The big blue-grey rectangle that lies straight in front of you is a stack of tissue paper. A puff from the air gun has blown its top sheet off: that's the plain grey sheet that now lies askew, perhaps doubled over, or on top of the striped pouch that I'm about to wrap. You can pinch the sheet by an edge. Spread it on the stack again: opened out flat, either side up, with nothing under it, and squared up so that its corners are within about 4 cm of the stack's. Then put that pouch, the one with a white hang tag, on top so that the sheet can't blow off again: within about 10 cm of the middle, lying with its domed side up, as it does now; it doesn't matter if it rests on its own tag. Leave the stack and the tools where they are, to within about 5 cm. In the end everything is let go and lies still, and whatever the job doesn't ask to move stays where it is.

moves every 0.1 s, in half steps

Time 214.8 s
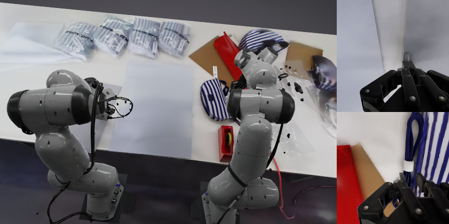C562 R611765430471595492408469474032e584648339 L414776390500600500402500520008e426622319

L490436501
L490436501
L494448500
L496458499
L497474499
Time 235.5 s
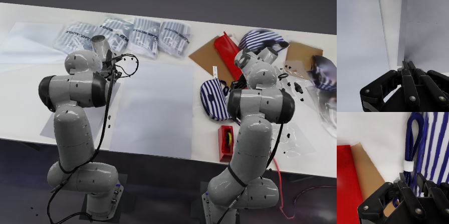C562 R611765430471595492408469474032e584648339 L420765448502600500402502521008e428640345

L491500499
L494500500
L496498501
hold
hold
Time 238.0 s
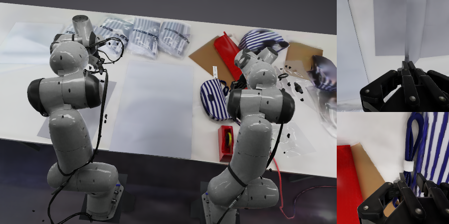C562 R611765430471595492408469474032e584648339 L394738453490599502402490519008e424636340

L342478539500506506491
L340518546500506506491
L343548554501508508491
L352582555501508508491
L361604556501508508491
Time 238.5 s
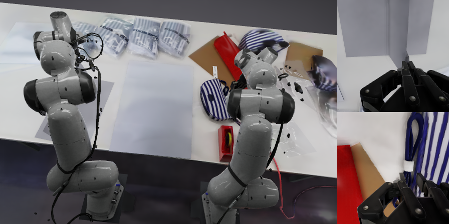C562 R611765430471595492408469474032e584648339 L364739457485599501403485519008e415644346

L374626558503508508491
L383640559505508509491
L409652550506508504491
L433662546506508504491
L455636543507508502491
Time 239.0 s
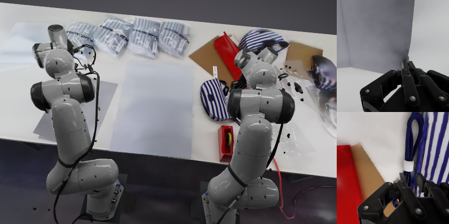C562 R611765430471595492408469474032e584648339 L345762461479598501404479520008e407660356

L471606538506506500491
L481574532508506497491
L489558529507506496491
L493546528509506495491
L496540525509506495491
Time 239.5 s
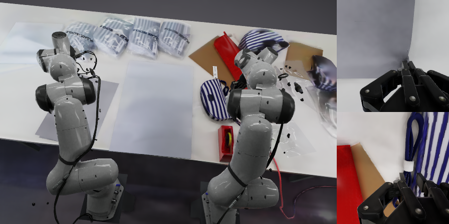C562 R611765430471595492408469474032e584648339 L342772463477597500405478521008e405669359

L497532522509504495491
L498524520509504495491
L498518520508504493491
L498516518508504493491
L499516517506504494491
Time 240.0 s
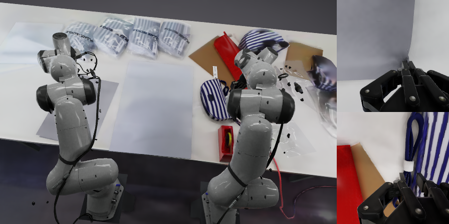C562 R611765430471595492408469474032e584648339 L342773464477597501405477521008e405671360

L499518515506504494491
L501518515506504494491
L499514511505504496491
L500508506
L501500504
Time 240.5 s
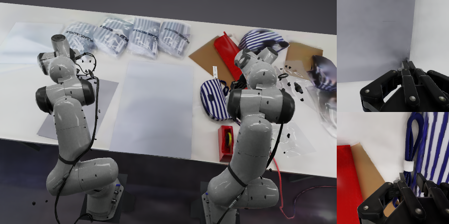C562 R611765430471595492408469474032e584648339 L342776465479598504405479522008e403673360

L504496501
L504496501
L503496497
L503498497
L501498496
L501498496
L501498496
L501498496
L501498496
L501502496
L501506496
L501508496500498500531
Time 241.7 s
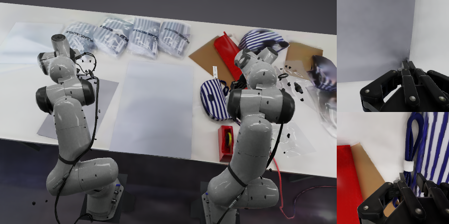C562 R611765430470595492408469474032e584648339 L342776466480598505405479523009e403673360

L501510496500498500531
L501510496500498500531
L501508497500498500522
L501490497500498500514
L501474497500498500505
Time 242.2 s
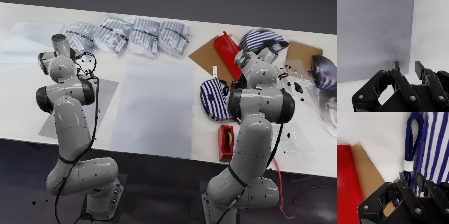C562 R611765430470595492408469474032e584648339 L342776466480598505405479522040e403672360

L497446486
L495422472499500498500
L486430420495500491500
L478446372493500486500
L473468334491500480500
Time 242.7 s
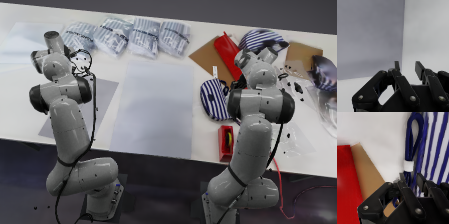C562 R611765430470595492408469474032e584648339 L338767459482598504404481522040e402663356

L471480316492500477500
L479486321494502477500
L489488332497504478500
L500486356498504482500
L502486375499504484500
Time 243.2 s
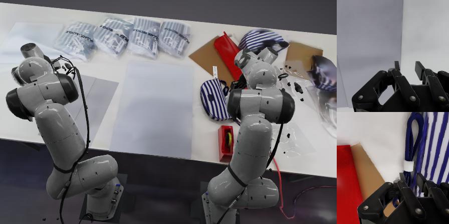C562 R611765430470595492408469474032e584648339 L330766430494600499403494523040e398648344

L507486403500502487500
L508486423502502489500
L508488449502502493500
L509490463502502495500
L508492480
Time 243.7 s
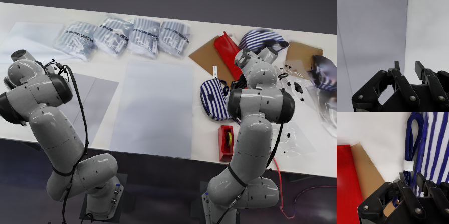C562 R611765430470595492408469474032e584648339 L330765417499600498403499524040e397642338

L508492491
L507494496
L505494496
L503492497
L503492497
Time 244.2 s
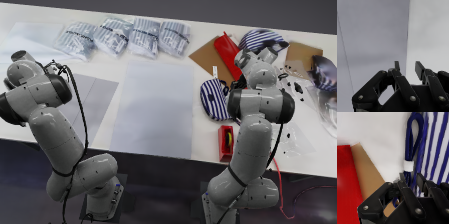C562 R611765430470595492408469474032e584648339 L330765417499600499403500524040e397641338

L501492496
L501494496
hold
hold
hold
